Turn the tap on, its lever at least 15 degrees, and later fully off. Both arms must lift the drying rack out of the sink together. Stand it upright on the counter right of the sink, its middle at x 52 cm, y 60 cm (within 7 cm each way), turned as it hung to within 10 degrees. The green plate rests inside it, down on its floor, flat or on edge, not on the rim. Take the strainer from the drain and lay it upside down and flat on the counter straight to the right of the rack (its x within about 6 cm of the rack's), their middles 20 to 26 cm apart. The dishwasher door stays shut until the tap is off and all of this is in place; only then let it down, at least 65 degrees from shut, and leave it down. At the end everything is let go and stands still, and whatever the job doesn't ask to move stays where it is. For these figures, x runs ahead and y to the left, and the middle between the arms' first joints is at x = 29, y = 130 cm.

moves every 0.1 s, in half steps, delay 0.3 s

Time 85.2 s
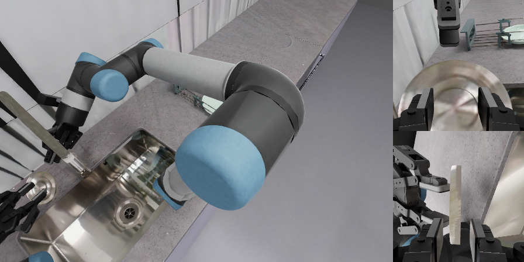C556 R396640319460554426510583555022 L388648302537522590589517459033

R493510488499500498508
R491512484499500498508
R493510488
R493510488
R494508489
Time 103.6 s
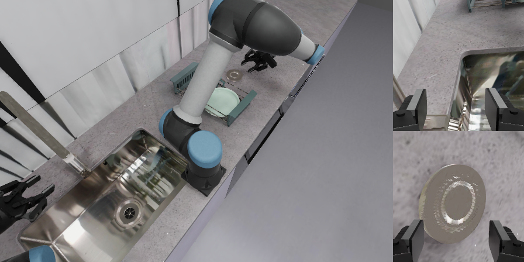C556 R564699491437576514425436517050 L386659312533543584586523454044

L516560528485510524500
L510526513493504510500
L504506505
L504500502
hold
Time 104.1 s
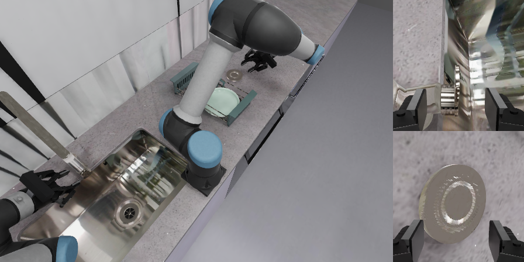C556 R564699491437576514425436517050 L390681323524567571574534443044

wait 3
L503506508
L505512516
L507518522500500500493
L506520525500500500493
L506520525500500500490
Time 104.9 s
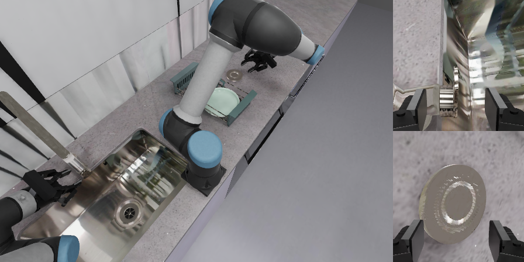C556 R564699491437576514425435517050 L390682324524567571575534443044

L506520525
L506518525501500502495
L503518528
L500514527
L498512527
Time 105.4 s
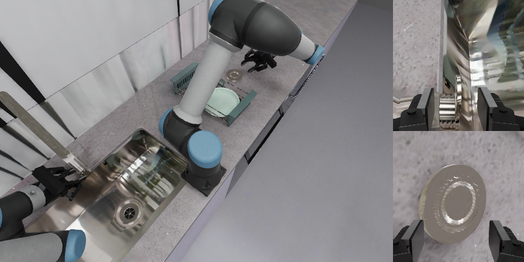C556 R564699491437576514425435517050 L392686330524567570575534443033

L494504522499500496500
L490498517495500494500
L488492511490500487500
L489490508487500482500
L488490507486500478500
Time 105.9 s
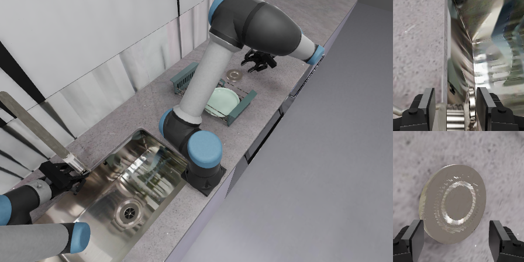C556 R564699491437576514425435517050 L392689335525567570575533442032

L488490507484500479500
L489490508486500481500
L489490508486500481500
L490490507487498482500
L489492506489498486500
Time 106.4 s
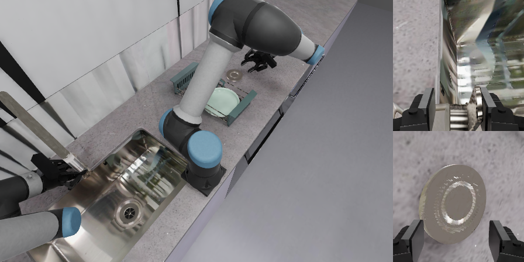C556 R564699491437576514425435517050 L389688337536570561578514439032

L489494506493498490500
L489494506495500494500
L494496505
L494498502
L498492494
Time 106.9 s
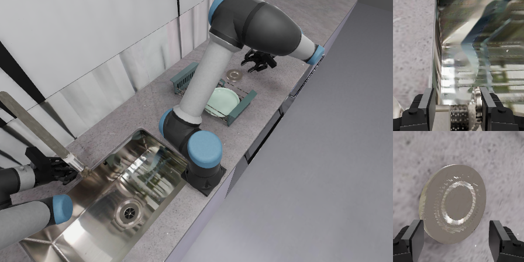C556 R564699491437576514425435517050 L388686338543571556579500439032

L504488485
L500482477503498500510
L498480477500500500510
L495478476500500500520
L495476476500500500512
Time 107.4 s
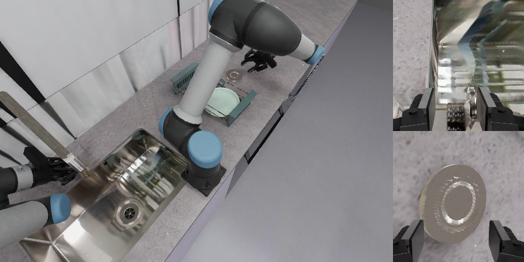C556 R564699491437576514425435517050 L388685336543571556579500439033

L492478476502498499521
L492478476500500500511
L494478475500500500521
L494478475500500500512
L494480475500500500519
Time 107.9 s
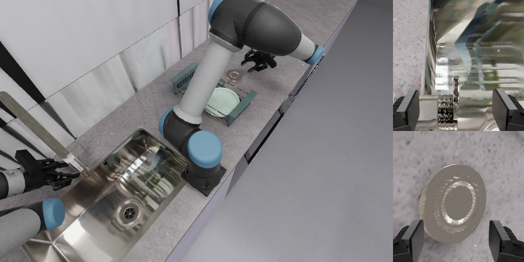C556 R564699491437576514425435517050 L387680331543571556579500439059

L493482478500500500509
L496488485500500500508
L497494492
L498500497
hold
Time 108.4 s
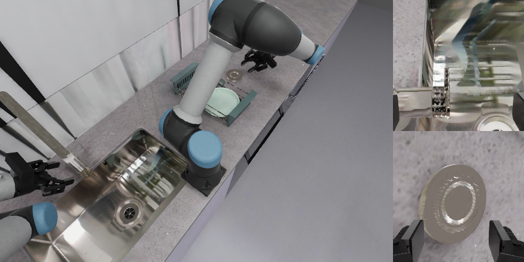C556 R564699491437576514425435517050 L386675326543571556579500439084

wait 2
R512500489
R545500454500506500500
R590502400500514500500
R625500344498522501500
R637500299500526503500
